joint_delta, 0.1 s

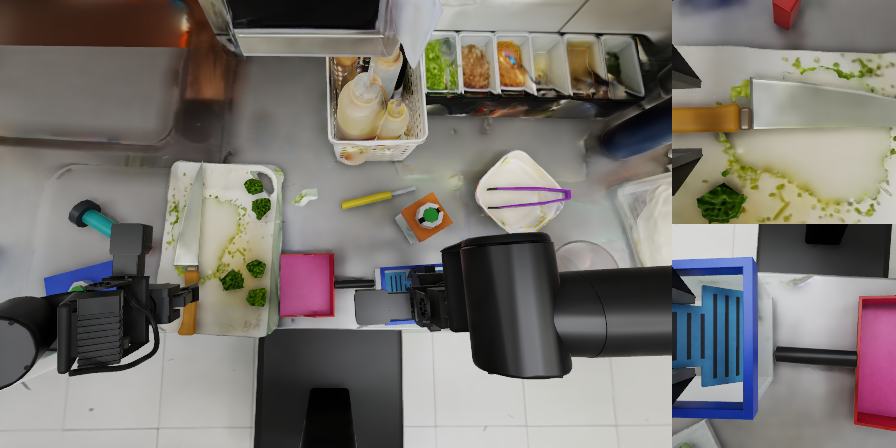R joints -83 -48 100 -140 -74 83 1, 250 -159 101, -1 2 -100, 100 6 -1, 48. L joints -28 84 -61 -134 128 30 62, 253 282 71, 14 0 -99, 1 -100 0, 46. Camera 293 -6 707, 14 -1 -99, 0 -100 1

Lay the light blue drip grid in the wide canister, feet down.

R486514542519504474488488 L500500500500500500500501
